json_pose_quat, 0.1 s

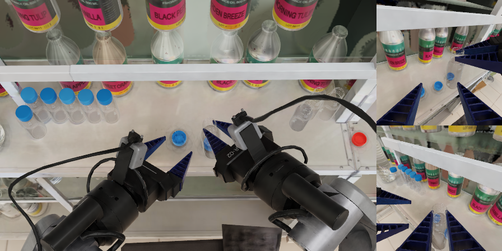R 467 3 193, 72 59 -35, 63 -77 -1, 23. L 440 73 167, 72 -62 -31, -59 -78 20, 63. Camera 139 61 1013, 38 -2 -93, -4 -100 0
{"right": {"position": [0.467, 0.003, 0.193], "rotation": [0.194, -0.776, -0.274, -0.534], "gripper": 0.023}, "left": {"position": [0.440, 0.073, 0.167], "rotation": [0.262, 0.783, -0.203, 0.527], "gripper": 0.063}}

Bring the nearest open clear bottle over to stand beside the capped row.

{"right": {"position": [0.468, 0.045, 0.203], "rotation": [0.213, -0.766, -0.314, -0.519], "gripper": 0.000}, "left": {"position": [0.454, 0.060, 0.160], "rotation": [0.274, 0.781, -0.219, 0.518], "gripper": 0.062}}
